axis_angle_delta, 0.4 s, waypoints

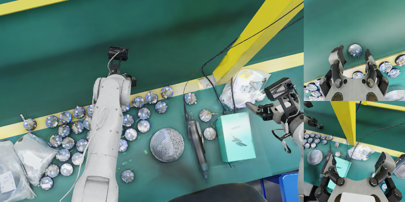R 356 -343 221, 78 21 -59, 27 -96 1, 121. L 557 60 20, 39 -14 -91, -34 -94 0, 59. Camera 235 35 1176, 18 -5 -98, -24 -97 0

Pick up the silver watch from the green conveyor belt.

left position: 0.0 -0.2 -1.0; rotation: 0.77 -0.52 -0.38 0.2; gripper: 5.8
